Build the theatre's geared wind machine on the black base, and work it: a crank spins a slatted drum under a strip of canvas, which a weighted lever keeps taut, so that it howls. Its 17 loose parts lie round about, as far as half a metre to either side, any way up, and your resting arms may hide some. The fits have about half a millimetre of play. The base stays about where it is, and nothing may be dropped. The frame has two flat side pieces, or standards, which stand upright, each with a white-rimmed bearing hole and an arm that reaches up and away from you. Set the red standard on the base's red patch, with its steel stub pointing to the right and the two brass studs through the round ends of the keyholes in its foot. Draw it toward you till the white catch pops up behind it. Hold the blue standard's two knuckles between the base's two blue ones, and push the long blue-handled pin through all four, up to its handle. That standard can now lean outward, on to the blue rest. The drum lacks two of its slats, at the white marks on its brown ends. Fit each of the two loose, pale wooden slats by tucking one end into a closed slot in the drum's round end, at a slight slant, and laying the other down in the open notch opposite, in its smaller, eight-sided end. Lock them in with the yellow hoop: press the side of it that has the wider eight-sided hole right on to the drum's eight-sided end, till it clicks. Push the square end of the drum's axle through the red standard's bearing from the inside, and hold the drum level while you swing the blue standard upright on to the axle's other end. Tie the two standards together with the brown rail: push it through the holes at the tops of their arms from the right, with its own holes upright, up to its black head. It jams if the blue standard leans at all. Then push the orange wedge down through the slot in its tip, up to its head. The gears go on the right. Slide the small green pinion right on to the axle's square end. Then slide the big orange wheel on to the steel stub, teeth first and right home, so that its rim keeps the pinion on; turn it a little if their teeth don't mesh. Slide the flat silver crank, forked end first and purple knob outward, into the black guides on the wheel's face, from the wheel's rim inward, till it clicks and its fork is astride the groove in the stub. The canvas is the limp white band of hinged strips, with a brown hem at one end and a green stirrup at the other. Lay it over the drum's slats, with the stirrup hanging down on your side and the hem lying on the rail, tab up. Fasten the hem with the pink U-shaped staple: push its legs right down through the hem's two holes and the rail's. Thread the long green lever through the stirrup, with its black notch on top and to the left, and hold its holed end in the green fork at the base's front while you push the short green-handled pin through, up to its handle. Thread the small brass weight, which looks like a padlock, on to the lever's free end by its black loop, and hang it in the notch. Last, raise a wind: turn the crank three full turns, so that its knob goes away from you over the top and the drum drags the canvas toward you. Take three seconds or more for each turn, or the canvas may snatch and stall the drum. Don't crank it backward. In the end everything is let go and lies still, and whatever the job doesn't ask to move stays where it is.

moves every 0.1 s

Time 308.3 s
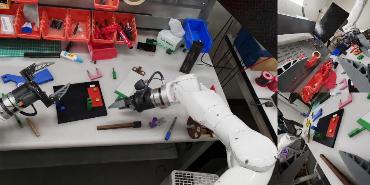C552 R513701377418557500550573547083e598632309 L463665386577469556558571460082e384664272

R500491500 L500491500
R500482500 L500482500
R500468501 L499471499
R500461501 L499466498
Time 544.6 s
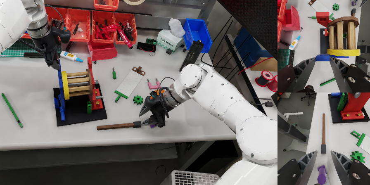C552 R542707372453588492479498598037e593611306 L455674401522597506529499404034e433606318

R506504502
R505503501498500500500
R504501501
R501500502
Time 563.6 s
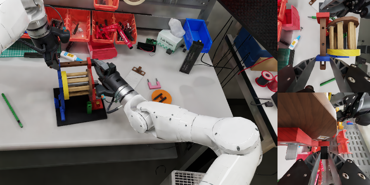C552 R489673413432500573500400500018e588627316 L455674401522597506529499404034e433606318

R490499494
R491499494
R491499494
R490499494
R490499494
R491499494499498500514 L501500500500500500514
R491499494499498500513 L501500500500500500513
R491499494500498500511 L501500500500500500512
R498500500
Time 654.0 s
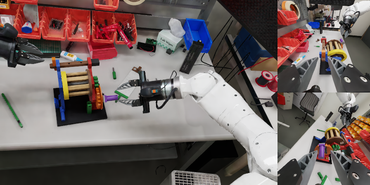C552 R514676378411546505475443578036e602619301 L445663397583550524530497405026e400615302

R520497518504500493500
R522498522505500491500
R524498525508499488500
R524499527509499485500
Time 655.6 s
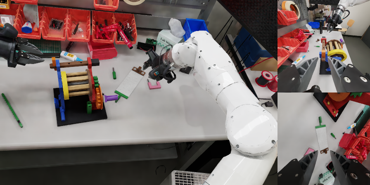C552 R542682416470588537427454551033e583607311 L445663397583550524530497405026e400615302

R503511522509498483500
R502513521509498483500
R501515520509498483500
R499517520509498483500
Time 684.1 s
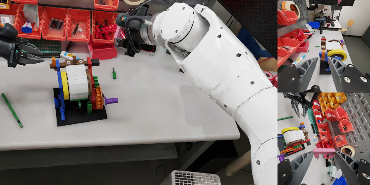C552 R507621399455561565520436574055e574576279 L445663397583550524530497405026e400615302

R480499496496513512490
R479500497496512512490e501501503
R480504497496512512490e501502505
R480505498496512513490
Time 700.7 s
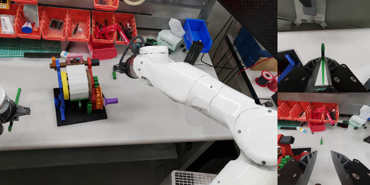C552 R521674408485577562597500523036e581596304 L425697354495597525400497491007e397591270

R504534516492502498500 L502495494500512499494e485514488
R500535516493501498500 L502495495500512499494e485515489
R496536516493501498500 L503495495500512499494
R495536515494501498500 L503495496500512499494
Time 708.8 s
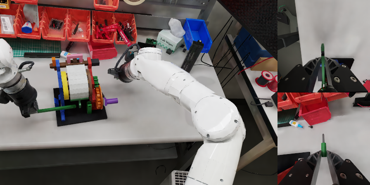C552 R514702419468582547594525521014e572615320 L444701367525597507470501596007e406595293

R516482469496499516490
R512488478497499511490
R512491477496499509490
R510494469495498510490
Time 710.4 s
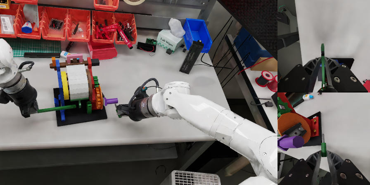C552 R517703370451583527587544522014e602612297 L444701367525597507470501596007e406595293

R483503469504498488490
R484502474503497490490
R483500478504498488490
R479499481507499484490
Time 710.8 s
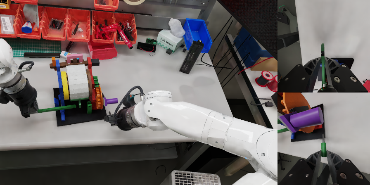C552 R511704361465588532593528524014e596605299 L444701367525597507470501596007e406595293

R473497482509497483490
R474495487510497482490e454479522
R475495494509498484490e454487523
R476497497507498487490
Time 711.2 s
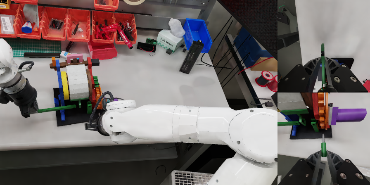C552 R502701358485589543596503527014e579597306 L444701367525597507470501596007e406595293

R483499500505498490490
R486498502504498493490e479505514
R489498504503500494490e487512515
R490500503502500496490
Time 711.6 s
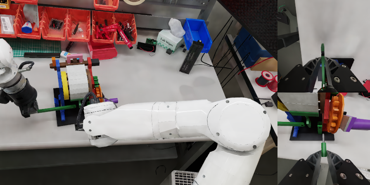C552 R497701359494587548596491528014e570598312 L444701367525597507470501596007e406595293

R491500503502500497490
R495500502e497512509
R495500503501500498490e501516511
R495502504
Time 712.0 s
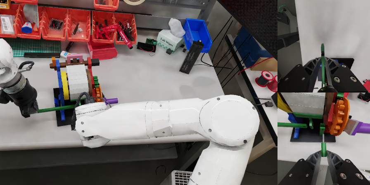C552 R495701360497587550595488528014e568601315 L444701367525597507470501596007e406595293

R494502505501500499490
R496501504
R498500502e502511506
Re505511505
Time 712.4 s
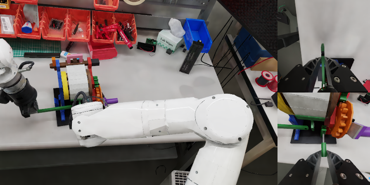C552 R493701361497586551595487528014e566604317 L444701367525597507470501596007e406595293

hold
hold
R501499501
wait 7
L502499501
L504498503500500501494
L505497503
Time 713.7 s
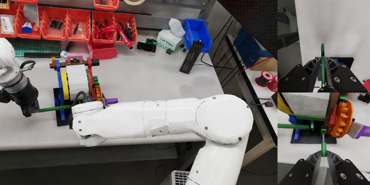C552 R494701361497586551595487527014e567605317 L445700367525597507471501596007e407595294

L505498503
L505499503
L506500502
L506500502
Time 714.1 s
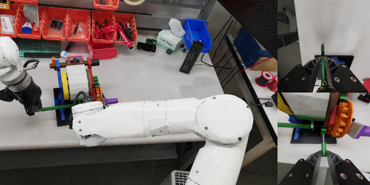C552 R494701361497586551595487527014e567605317 L447700368525597507471501596007e408595295

L506500502
L506500502
L506500502
L506501502
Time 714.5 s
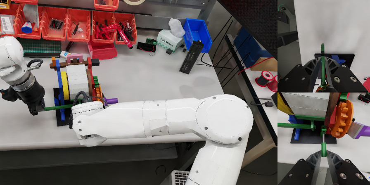C552 R494701361497586551595487527014e567605317 L450700369525597507471501596007e409595296

L505501501
L505502500
L505502500
L506502500
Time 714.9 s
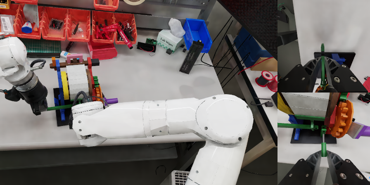C552 R494701361497586551595487527014e567605317 L452701370525597507470501596007e410595297

L505502500
L503501500
hold
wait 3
L501501499
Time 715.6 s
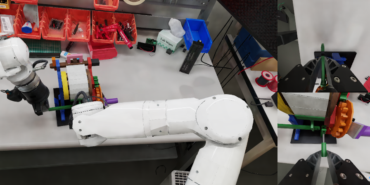C552 R494701361497586551595487527014e567605317 L453701370524597507470501595007e411595298

L501502499499501501494
L501502499
hold
hold
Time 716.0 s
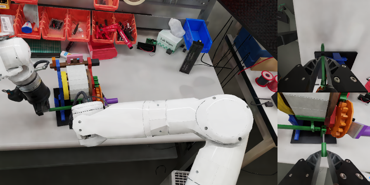C552 R494701361497586551595487527014e567605317 L453701370524597506471501596007e411595298

hold
L501500500
L502500500501500499494
hold
hold
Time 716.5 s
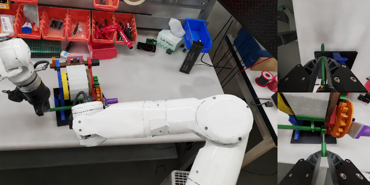C552 R494701361497586551595487527014e567605317 L454702370524597506471501596007e411595298

hold
hold
L501499500500499500494
L502499501
L503499501
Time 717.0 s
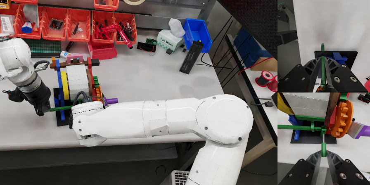C552 R494701361497586551595487527014e567605317 L454701370525597507470501596007e411595298

L503500501
L502500501
L502500501
L503500502
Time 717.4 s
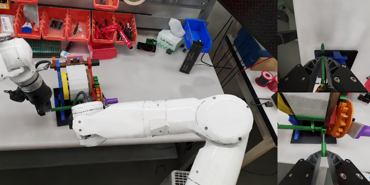C552 R494701361497586551595487527014e567605317 L455701370524597507470501596007e412595299

L503500502
L504500501
L505500501
L505500501
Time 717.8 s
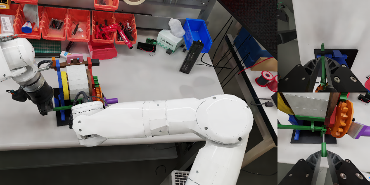C552 R494701361497586551595487527014e567605317 L457701370524597507470501596007e412595299

L505500501
L504500501
L503500501
hold
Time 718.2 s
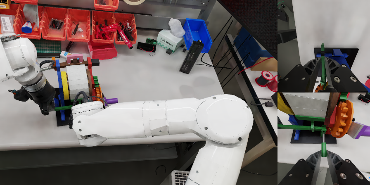C552 R494701361497586551595487527014e567605317 L458701371524597507470501596007e413595300

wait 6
R500501502
R500502504
R499502504
R499501502e503508503
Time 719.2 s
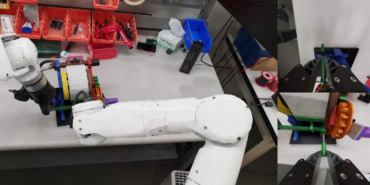C552 R494701362498586551595486527014e567606318 L458701371524597507470501595007e413595300

Re503507503
hold
hold
R500500503500501501490
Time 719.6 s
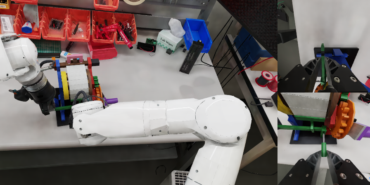C552 R493701362497586551595487527014e568607318 L458701371524597507470501595007e413595300

R499499504
R499500503
Re503506502
Re503505502
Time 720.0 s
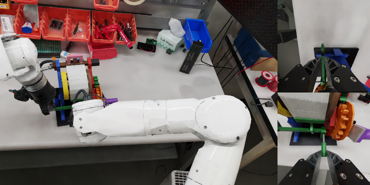C552 R493701363497586551595487527014e568608319 L458701371524597507470501595007e413595300

hold
hold
hold
R500500501501500501490
R500500501
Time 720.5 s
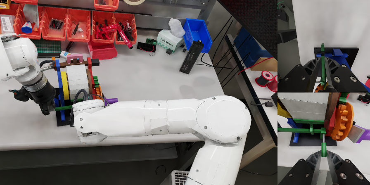C552 R493701364497586551596488527014e568609319 L458701371524597507470501595007e413595300

R499500500
R499500502
R499500503e501508503
R499500503e502509504
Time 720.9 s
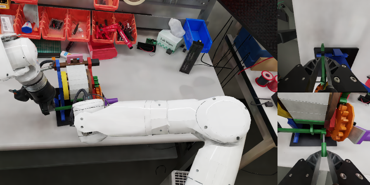C552 R493701364496586551595488527014e569610319 L458701371524597507470501595007e413595300

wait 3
R501499501
R500499501
R499499502
R499499503
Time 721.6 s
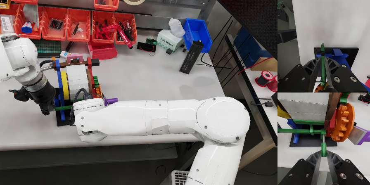C552 R493701364496586551596488527014e569611320 L458701371524597507470501595007e413595300

R499499504
R499499505
R498499506
R498499506
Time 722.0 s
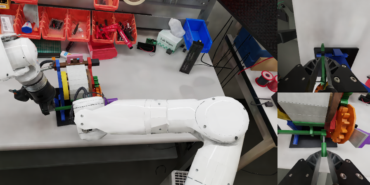C552 R492701365496586551596488527014e569611320 L458701371524597507470501595007e413595300

R499499505
R499499505e500505502
R499499506e500506503
R498499506
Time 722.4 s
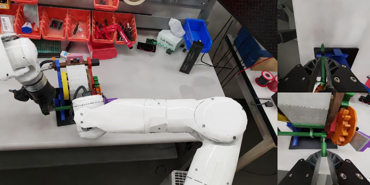C552 R492701367496586551595488527014e569613321 L458701371524597507470501595007e413595300

R498499506
R498499508
R498499509
R498499507
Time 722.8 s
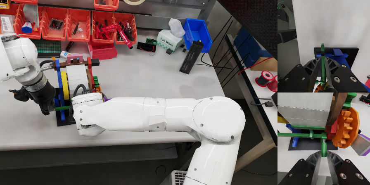C552 R492702368497586550595488528014e568613321 L458701371524597507470501595007e413595300

R500500500500500500490
R500500500
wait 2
L500500500499500500514
L500500500499500500506
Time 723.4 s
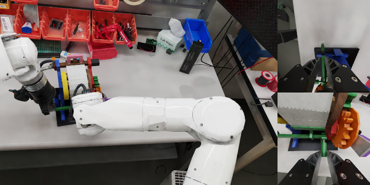C552 R492702368497586550595488527014e568613321 L458701371524597506470502595012e413595300

hold
hold
hold
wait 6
R499500502
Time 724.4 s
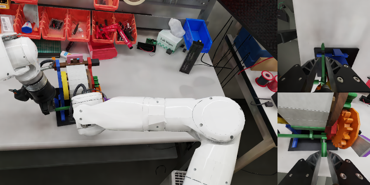C552 R492702368497586550595488528014e568613321 L458701371524597506470502595013e414595300

R499500503
R498500505
R498500505
R498500505501500501490
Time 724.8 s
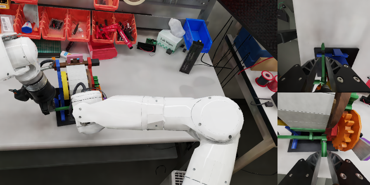C552 R491702370497586550595487528014e567613321 L458701371524597506470502595013e414595300

R499500504
R499500503
R499500503
R499500503
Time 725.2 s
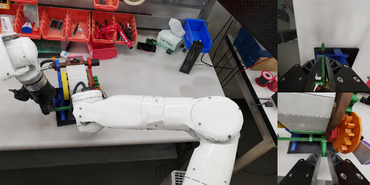C552 R491702371496586551595488528014e567613321 L458701371524597506470502595013e414595300

R499500503
R499499504
R500500500
R500500500500500500490
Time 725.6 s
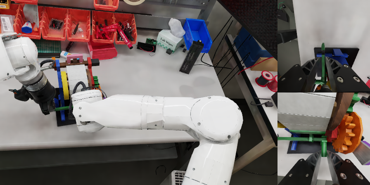C552 R491702371496586551595488528014e567613321 L458701371524597506470502595013e414595300

hold
hold
hold
hold
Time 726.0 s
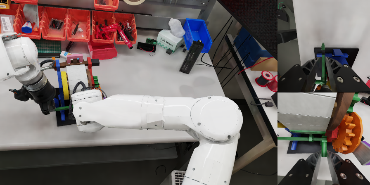C552 R491702371496586550595487528014e567613321 L458701371524597506470502595013e414595300

R500500500500500500514 L500500500500500500511
R500500500500500500511 L500500500500500500511
R500500500500500500508 L500500500500500500506
hold
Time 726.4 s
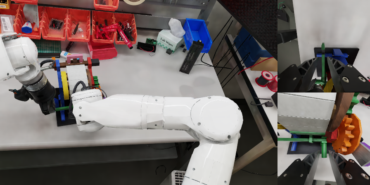C552 R491702371496586551595487528024e567613321 L458701371524597506470502595023e414595300

hold
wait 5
R500496497 L499495499
R500491494 L498490499
R501484492 L493486501
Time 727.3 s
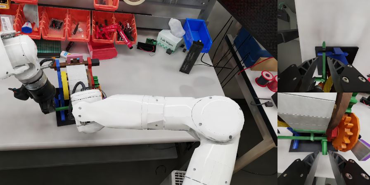C552 R491700369496586550595487528024e567612321 L458699370525597505471502596023e413594299

R501480491 L487485503501498500500
R501481493 L481486508503494499500
R500484495 L476489511503492499500
R501491497 L471496515504488499500
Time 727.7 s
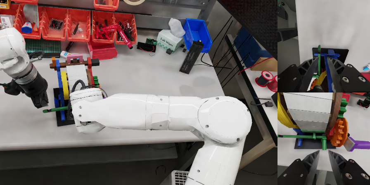C552 R491694366496586550595487528024e569609319 L451694374525596511463499593023e410593296

R500496500 L468501518505485498500
L479503510503490498500
L480505510503489498506
L474506516505484497506
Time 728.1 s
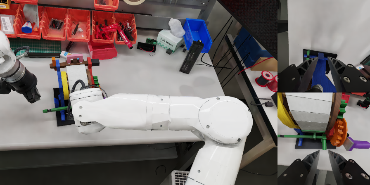C552 R491694366496586550595487528024e569609319 L441695380525594522447495584027e405596293

L467508517506482497506
L468508517506482497500
L469508517506481497505
L469508516505481497500
